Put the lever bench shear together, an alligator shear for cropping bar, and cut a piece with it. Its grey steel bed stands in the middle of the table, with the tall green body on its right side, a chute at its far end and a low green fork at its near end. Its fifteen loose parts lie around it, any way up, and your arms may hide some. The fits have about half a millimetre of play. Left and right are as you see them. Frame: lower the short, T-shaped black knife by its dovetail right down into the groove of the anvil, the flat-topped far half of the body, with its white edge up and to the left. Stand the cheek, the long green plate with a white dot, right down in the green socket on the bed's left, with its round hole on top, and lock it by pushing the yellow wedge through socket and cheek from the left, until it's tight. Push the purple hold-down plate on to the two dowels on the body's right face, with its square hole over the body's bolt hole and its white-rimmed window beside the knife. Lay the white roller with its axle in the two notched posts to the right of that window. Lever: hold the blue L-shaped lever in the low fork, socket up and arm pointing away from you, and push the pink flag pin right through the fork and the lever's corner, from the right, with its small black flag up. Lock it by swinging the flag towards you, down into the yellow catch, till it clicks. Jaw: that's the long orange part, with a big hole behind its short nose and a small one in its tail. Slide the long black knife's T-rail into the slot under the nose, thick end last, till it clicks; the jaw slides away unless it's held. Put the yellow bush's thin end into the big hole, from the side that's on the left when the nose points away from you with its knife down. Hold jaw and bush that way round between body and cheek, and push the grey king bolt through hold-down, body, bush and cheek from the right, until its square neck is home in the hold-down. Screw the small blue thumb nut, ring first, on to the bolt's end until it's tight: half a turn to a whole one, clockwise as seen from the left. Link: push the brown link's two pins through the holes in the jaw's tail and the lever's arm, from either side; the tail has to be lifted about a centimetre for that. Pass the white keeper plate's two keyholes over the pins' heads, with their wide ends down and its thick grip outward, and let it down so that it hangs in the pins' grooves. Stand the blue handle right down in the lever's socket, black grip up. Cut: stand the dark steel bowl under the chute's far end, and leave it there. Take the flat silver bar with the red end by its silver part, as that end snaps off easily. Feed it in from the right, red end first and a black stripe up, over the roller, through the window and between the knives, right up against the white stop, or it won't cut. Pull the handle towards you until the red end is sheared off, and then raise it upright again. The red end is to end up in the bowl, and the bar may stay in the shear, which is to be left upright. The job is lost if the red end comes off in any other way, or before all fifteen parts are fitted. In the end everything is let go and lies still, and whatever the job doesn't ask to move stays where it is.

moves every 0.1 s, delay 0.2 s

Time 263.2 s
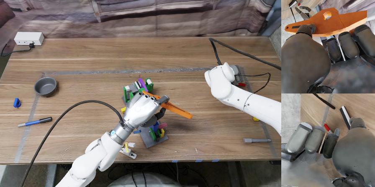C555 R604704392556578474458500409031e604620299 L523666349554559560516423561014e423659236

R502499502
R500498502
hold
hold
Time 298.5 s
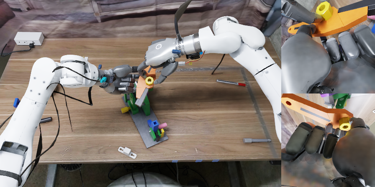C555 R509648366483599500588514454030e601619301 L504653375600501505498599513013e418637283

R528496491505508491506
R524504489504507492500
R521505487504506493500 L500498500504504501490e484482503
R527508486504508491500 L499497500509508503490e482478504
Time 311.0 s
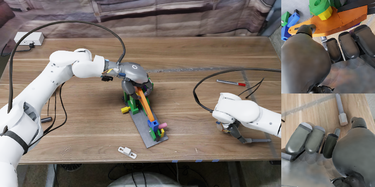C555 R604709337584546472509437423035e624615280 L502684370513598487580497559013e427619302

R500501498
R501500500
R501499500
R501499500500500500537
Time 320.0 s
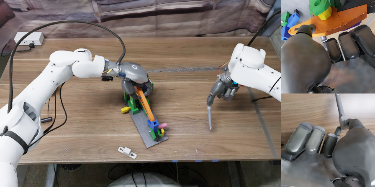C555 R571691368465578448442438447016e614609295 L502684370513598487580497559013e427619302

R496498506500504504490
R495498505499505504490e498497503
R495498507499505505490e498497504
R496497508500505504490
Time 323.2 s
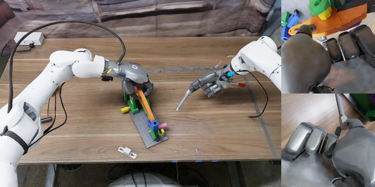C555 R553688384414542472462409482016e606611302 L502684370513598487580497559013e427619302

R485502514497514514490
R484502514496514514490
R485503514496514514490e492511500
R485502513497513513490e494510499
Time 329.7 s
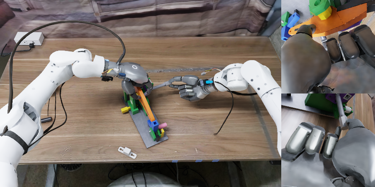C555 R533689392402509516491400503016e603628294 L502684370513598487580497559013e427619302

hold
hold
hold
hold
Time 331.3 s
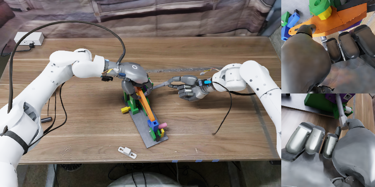C555 R532689392402510517490401503016e602629294 L502684370513598487580497559013e427619302

hold
R502500501
R504500502
R504499501
R504498500
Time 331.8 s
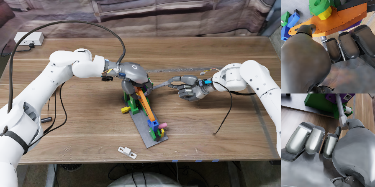C555 R532689392402510516490401503016e602628294 L502684370513598487580497559013e427619302

R502499500
hold
hold
hold
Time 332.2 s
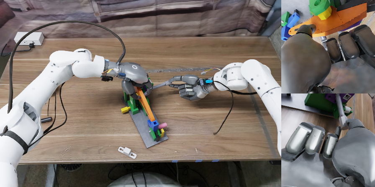C555 R533689392402510516490401503016e603628294 L502684370513598487580497559013e427619302

hold
R501501501501500500490
hold
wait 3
R500500499
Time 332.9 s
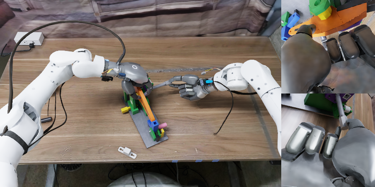C555 R533689393402510516490400502016e603628294 L502684370513598487580497559013e427619302

R498500499
R497500499
R496499499
R494499498
R493499498
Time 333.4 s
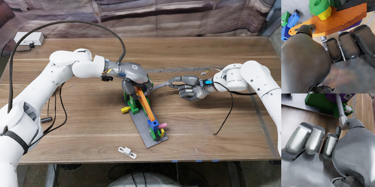C555 R532689392402510516490401502016e603628294 L502684370513598487580497559013e427619302

R493499498
R491498497e503497500
R500500500500500500490
hold
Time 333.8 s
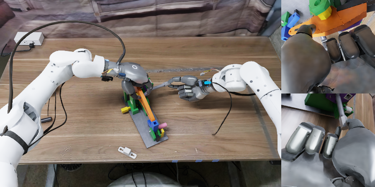C555 R532689392402511517489401502016e603629293 L502684370513598487580497559013e427619302

hold
hold
hold
R502499501
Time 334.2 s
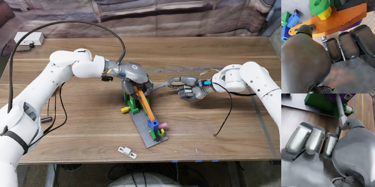C555 R532689392402511517489401502016e604628293 L502684370513598487580497559013e427619302

R505499502
R504500503
R503498503500501500490
R501496502
R500496501
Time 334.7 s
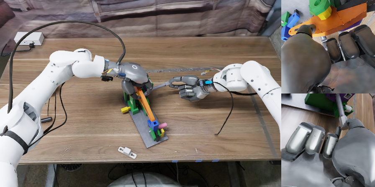C555 R533689392402511517489401502016e604627294 L502684370513598487580497559013e427619302

R500498501
hold
hold
hold
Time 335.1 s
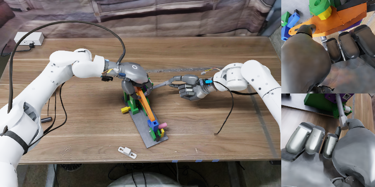C555 R533688392402511517490401502016e604627294 L502684370513598487580497559013e427619302

R501500500500501501490
R502500500
hold
hold
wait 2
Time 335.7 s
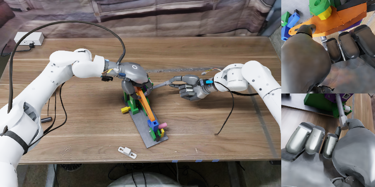C555 R533689392402510518490400502016e604627294 L502684370513598487580497559013e427619302

R499501500
R498502499499500500490
R498502499
R498501499
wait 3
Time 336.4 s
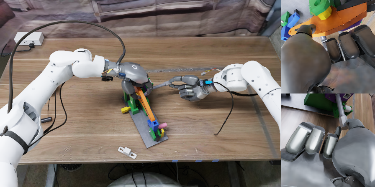C555 R533689392402510518490401503016e604627294 L502684370513598487580497559013e427619302

R498499499500499500490
R497499499
R496499499
R494500498
R492500497
R493500496
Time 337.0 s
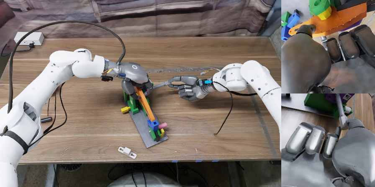C555 R532689392402510517490401503016e604627294 L502684370513598487580497559013e427619302

R491500495e502498500
R500500500500500500490
hold
hold
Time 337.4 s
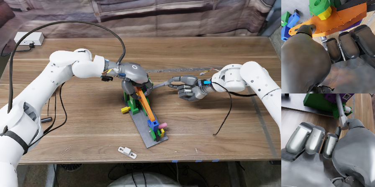C555 R532689392402511519489401503016e604627293 L502684370513598487580497559013e427619302

hold
hold
R502500500
R505500501
R505501501499499501490
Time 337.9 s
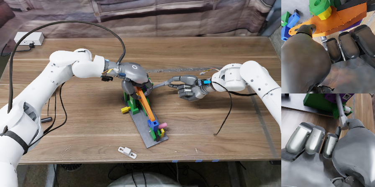C555 R532689392402511518489401503016e605627294 L502684370513598487580497559013e427619302

R505501501499498502490
R502501501
hold
hold
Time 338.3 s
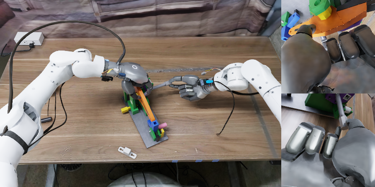C555 R533689392402509516491400503016e604625295 L502684370513598487580497559013e427619302

hold
hold
hold
R500501502501501499490
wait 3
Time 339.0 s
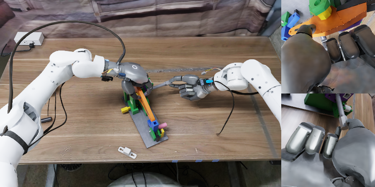C555 R533689393402510517490401503016e604625295 L502684370513598487580497559013e427619302

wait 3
R500499499
R500498498
R501499499
hold
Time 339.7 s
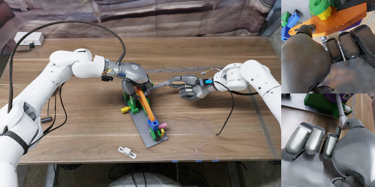C555 R533689392402510517491400503016e604626295 L502684370513598487580497559013e427619302

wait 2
R500501499
R500502499
R498502498
R497501498
R494500498
R493499498
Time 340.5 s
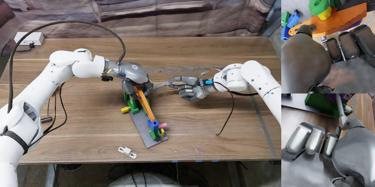C555 R532689392402510517490401503016e605626294 L502684370513598487580497559013e427619302

R493499498
R491499497
R489499495
R500500500500500500490
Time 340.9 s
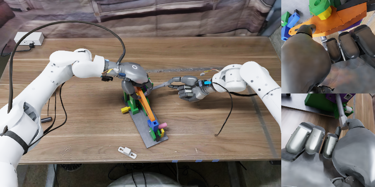C555 R532690392402511518490401503016e605627294 L502684370513598487580497559013e427619302

hold
hold
hold
hold
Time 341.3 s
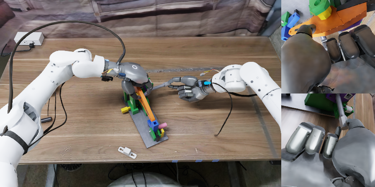C555 R532690392402511518489401503016e605627294 L502684370513598487580497559013e427619302

R501500501
R504500503
R504500502
R502498502500499501490
R500496501500498502490
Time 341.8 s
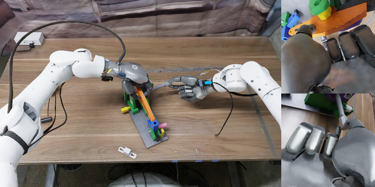C555 R533690392402511518490401503016e605626294 L502684370513598487580497559013e427619302

R501497502
hold
hold
hold
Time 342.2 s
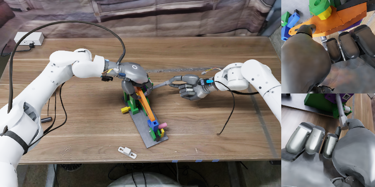C555 R533689393402509516491400503016e604625295 L502684370513598487580497559013e427619302

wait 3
R499500499
R498501499
R498501499
hold
hold
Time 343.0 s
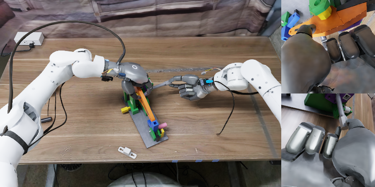C555 R533689392402509516491400503016e604625295 L502684370513598487580497559013e427619302

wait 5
R500500500499500499490
R498500499
R497498499
R495499498
R494500497
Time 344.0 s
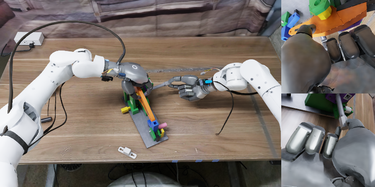C555 R532689392402510516490401503016e604626295 L502684370513598487580497559013e427619302

R494501496
R491501495
R500500500500500500490
hold
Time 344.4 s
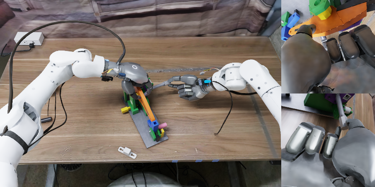C555 R532689392402511517490401503016e604626295 L502684370513598487580497559013e427619302

hold
hold
hold
hold
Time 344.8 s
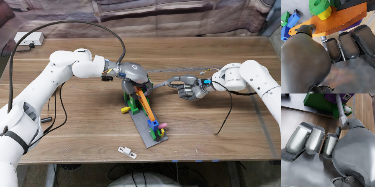C555 R532689392402511517490401503016e604626295 L502684370513598487580497559013e427619302

hold
R502501501
R505501502
R505500501
R504500500
R502500500
hold
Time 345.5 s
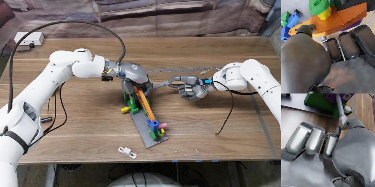C555 R532689392402510516490401503016e604626295 L502684370513598487580497559013e427619302

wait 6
R501500500
hold
hold
hold
hold
hold
R499500500500500501490
R498500499
R498500499
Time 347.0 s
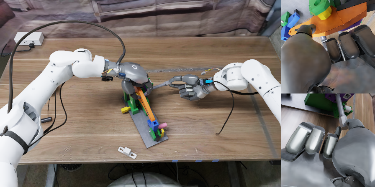C555 R533689392402510517490401503016e605626295 L502684370513598487580497559013e427619302

R497500498
R495499498
R493500497
R493500497
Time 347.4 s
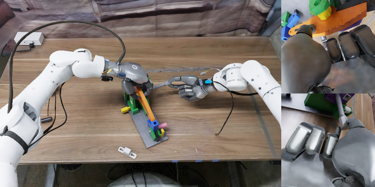C555 R532689392402510517490401503016e605626294 L502684370513598487580497559013e427619302

R491500496
R500500500500500500490
hold
hold
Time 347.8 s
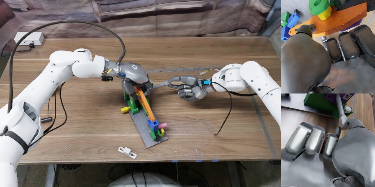C555 R532689392402511518489401503016e605627294 L502684370513598487580497559013e427619302

hold
hold
R502500501
R504500502
R504500502
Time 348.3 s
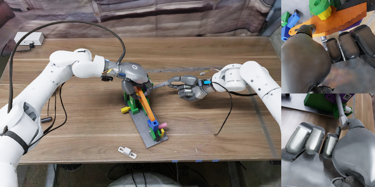C555 R532689392402511518490401503016e605627294 L502684370513598487580497559013e427619302

R502499500
hold
hold
hold
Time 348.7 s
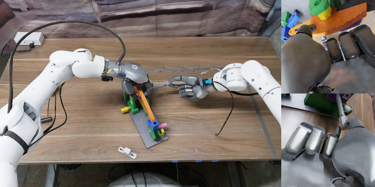C555 R533689392402511518490401503016e605626294 L502684370513598487580497559013e427619302

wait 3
R501500501499498502490
R501501501498495503490
R502501503498494504490
R501499504498495504490
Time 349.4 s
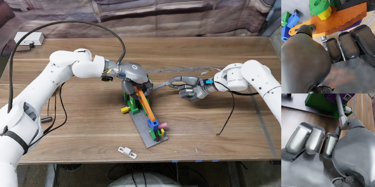C555 R533689392402509515491400503016e604625295 L502684370513598487580497559013e427619302

R502500503498498501490
R501500502
hold
hold
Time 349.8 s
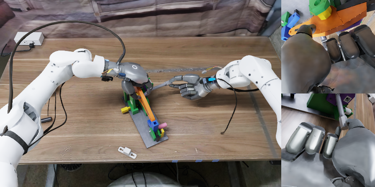C555 R533689393401505510495400506016e600622300 L502684370513598487580497559013e427619302

hold
R498500500
R497500500
R495500498
R493500497
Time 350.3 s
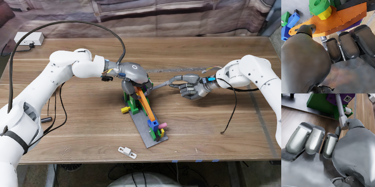C555 R533689393401506510494400506016e600622300 L502684370513598487580497559013e427619302

R494500497
R495501497
R494500497
R494500497
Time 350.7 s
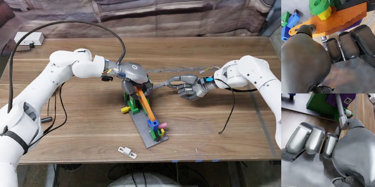C555 R531689392401506510494400506016e600622300 L502684370513598487580497559013e427619302

R500500500
R500500500500500500490
hold
hold
